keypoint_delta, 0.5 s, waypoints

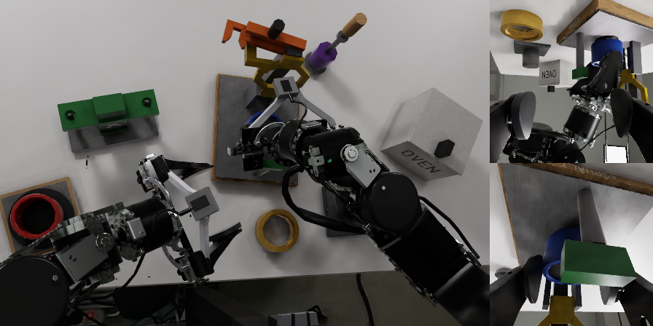R 199 645 173, -10 89 44, -98 -2 -18, 62. L 109 566 56, 80 47 38, -43 0 90, 80. Camera 707, 24 95 18, 97 -25 0

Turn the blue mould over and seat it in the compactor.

R500511501481500498514500503
